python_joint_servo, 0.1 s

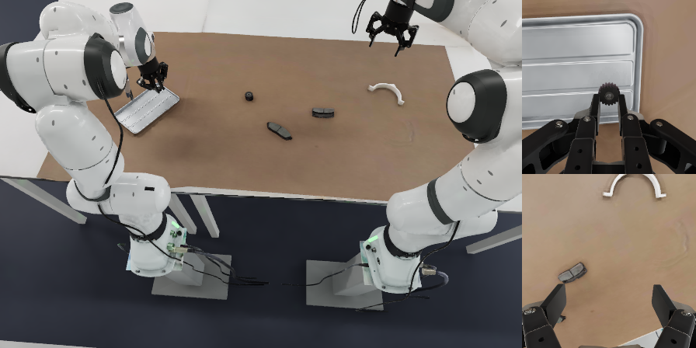R joints 1 1 6 -102 1 99 38, 548 -324 278, -8 1 -100, -49 -87 4, 83. L joints -2 5 6 -131 -3 138 -41, 525 476 64, 2 -3 -100, 78 -62 3, 21. Camera -285 29 969, 45 2 -89, 6 -100 1
right.servo_j([0.010, 0.026, 0.109, -1.780, 0.020, 1.736, 0.665])
right.gripper.move(0.083)
left.servo_j([-0.037, 0.082, 0.111, -2.288, -0.060, 2.410, -0.717])
left.gripper.move(0.021)

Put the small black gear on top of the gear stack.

right.servo_j([0.034, -0.003, 0.130, -1.966, 0.092, 1.905, 0.983])
right.gripper.move(0.080)
left.servo_j([-0.133, 0.057, 0.040, -2.304, 0.002, 2.388, -0.946])
left.gripper.move(0.000)
